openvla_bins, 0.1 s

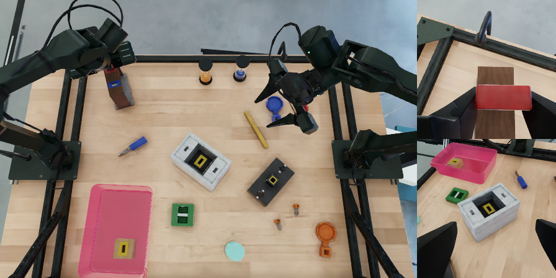R 138 -65 713, -76 47 45, -37 -88 29, 65. L -313 -235 896, -16 -21 96, 95 -29 9, 34. Camera 932, -1 -31 -95

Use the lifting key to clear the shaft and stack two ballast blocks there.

128 128 128 128 128 128 210 128 128 129 128 128 128 0
